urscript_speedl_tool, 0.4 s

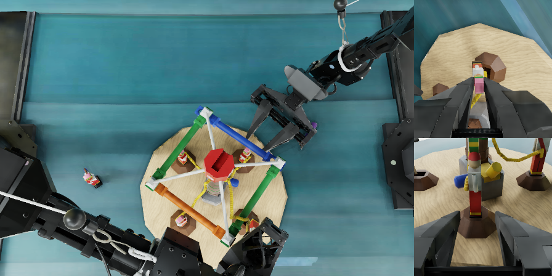R 105 729 200, -69 15 -71, -71 0 70, 33. L 93 660 -7, 34 90 26, -56 42 -71, 8. Camera 775, 1 96 28, 100 -1 0

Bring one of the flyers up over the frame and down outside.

speedl(in_tool([-0.003, -0.006, 0.042, 0.03, -0.01, 0.00]), a=5) # right
rq_move(129) # right
speedl(in_tool([0.001, 0.000, 0.001, 0.00, 0.01, 0.00]), a=5) # left
rq_move(132) # left
